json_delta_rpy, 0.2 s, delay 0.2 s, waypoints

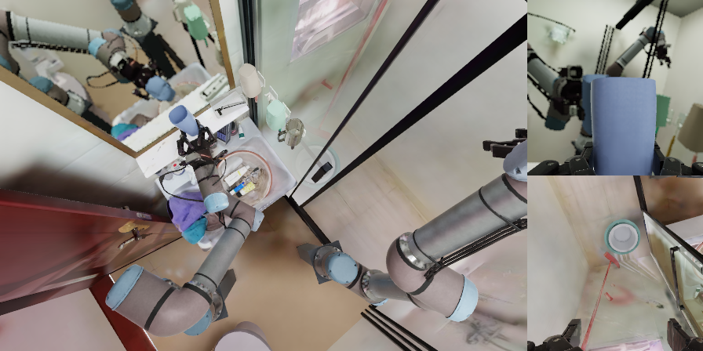R 262 -674 842, 46 1 -89, -2 100 1, 87. L 668 82 573, 100 5 -5, 6 -97 22, 59. Camera 228 -50 1459, 20 -7 -98, -31 -95 0

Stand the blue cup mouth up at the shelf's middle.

{"left": {"position": {"x": 14.6, "y": 27.9, "z": -44.3}, "rotation": {"roll": 15.1, "pitch": -10.1, "yaw": 1.2}, "grip": 0.22}}
